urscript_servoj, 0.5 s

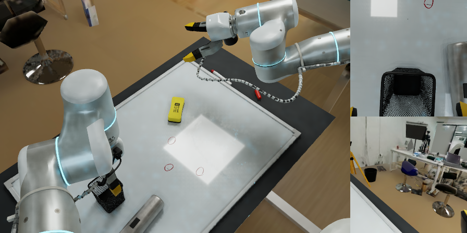R joints -83 68 -25 108 -7 96 -15, 942 -261 237, 75 56 -35, 64 -75 15, 134. L joints 96 64 9 95 85 12 -27, 772 274 136, 0 0 -100, -100 4 0, 102. Camera 322 443 1018, 42 -44 -79, -73 -68 0
servoj([-1.4444, 1.1782, -0.4343, 1.8767, -0.1138, 1.6806, -0.2620]) # right
rq_move(1) # right
servoj([1.6810, 1.1155, 0.1511, 1.6507, 1.4808, 0.2027, -0.4797]) # left
rq_move(62) # left

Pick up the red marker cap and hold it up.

servoj([-1.4884, 1.1813, -0.4543, 1.8701, -0.1703, 1.6348, -0.2988]) # right
servoj([1.6847, 1.1190, 0.1434, 1.6534, 1.4786, 0.1995, -0.4796]) # left
rq_move(61) # left
